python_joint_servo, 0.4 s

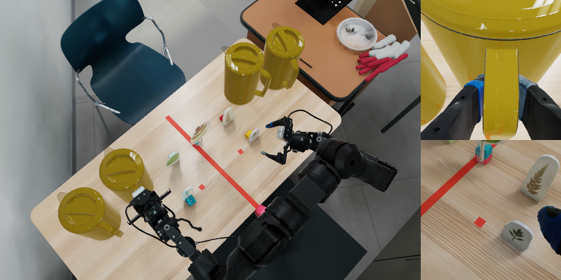R joints -43 31 11 115 15 26 -2, 224 -168 189, 78 45 -44, 54 -83 10, 92. L joints -1 -40 -3 90 -38 -7 29, 392 284 216, 88 -7 -46, -8 -100 0, 15. Camera 24 312 1415, 26 -26 -93, -71 -71 0
right.servo_j([-0.758, 0.537, 0.197, 1.999, 0.267, 0.451, -0.034])
right.gripper.move(0.092)
left.servo_j([-0.019, -0.690, -0.060, 1.565, -0.664, -0.125, 0.510])
left.gripper.move(0.015)

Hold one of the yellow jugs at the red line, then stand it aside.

left.servo_j([0.007, -0.711, -0.134, 1.679, -0.707, -0.110, 0.561])
left.gripper.move(0.000)
